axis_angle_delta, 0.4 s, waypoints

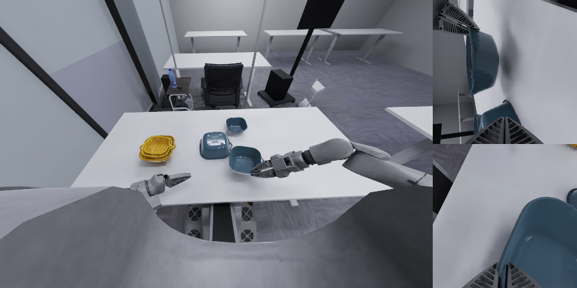R 166 -162 92, 11 64 -76, 93 20 30, 6. L 151 170 98, 47 -82 -31, -16 27 -95, 0. Base. Head 0 51. Camera -113 25 672, 63 0 -77, 0 -100 -1

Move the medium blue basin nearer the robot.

right position: -4.3 8.4 -0.9; rotation: -0.05 0.01 1.00 7.8; gripper: 0.0
left position: 0.0 0.0 0.0; rotation: 0.99 -0.12 -0.05 0.1
base: 0.0 0.0 0.0
head: 0.0 -0.1
